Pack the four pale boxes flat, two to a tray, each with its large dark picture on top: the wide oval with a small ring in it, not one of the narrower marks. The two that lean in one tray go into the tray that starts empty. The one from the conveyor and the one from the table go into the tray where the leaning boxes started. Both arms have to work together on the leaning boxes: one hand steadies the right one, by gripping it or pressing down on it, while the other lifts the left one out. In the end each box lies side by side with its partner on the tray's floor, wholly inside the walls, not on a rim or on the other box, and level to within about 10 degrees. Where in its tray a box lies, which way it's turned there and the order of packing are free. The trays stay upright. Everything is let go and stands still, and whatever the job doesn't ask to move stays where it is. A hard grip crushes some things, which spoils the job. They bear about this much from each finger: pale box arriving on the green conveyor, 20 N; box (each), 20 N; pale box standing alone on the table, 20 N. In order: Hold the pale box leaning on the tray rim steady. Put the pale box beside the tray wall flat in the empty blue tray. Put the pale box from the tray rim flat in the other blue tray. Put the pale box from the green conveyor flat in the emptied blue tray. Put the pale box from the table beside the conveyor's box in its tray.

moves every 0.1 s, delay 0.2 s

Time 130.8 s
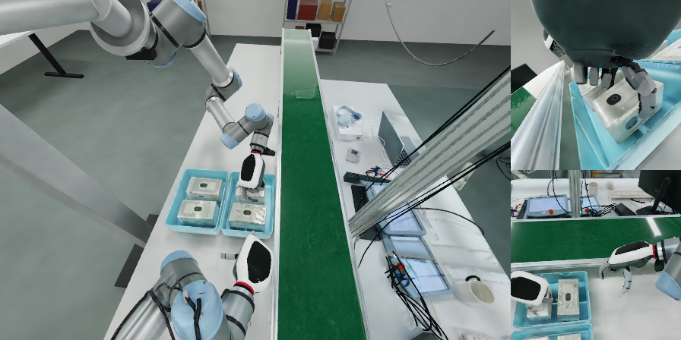C553 R489674291448574542582530549091 L499708372500600497500497400089

L500493500
L500486500
L500474500
L500464499
L499451504
L497442509
L495434522
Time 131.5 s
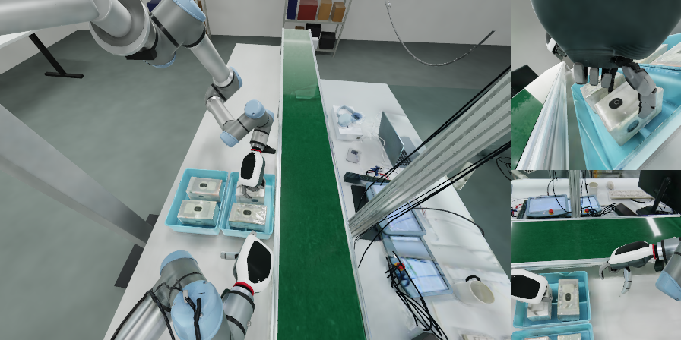C553 R489674291448574542582530549091 L499700372500600497501497400089

L493430533500500501500
L492435539
L491442541
L492453536
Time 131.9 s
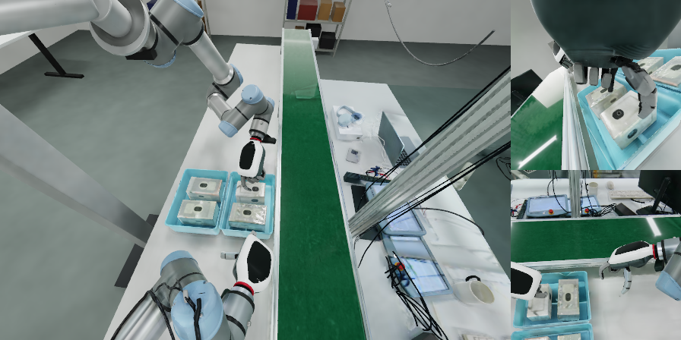C553 R489674291448574542582530549092 L498686378500600497501497400089

L493463531
L495475521
L497484514
L498491508
